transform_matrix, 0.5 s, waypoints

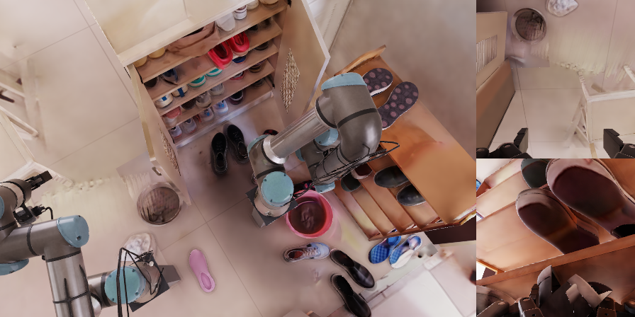R -38 -766 610, -36 -68 -64, 88 -47 0, 57. L 379 356 986, 47 -1 -88, 2 100 0, 87. Camera -148 -45 1979, 25 -16 -95, -53 -85 0
right matrix: 0.305 0.882 -0.360 -0.038 0.566 -0.472 -0.676 -0.766 -0.766 0.002 -0.643 0.610; gripper: 0.057
left matrix: -0.883 0.024 0.468 0.379 0.023 1.000 -0.008 0.356 -0.468 0.004 -0.884 0.986; gripper: 0.087

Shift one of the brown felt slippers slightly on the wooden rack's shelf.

right matrix: 0.311 0.882 -0.355 -0.034 0.581 -0.472 -0.663 -0.757 -0.752 0.000 -0.659 0.609; gripper: 0.018
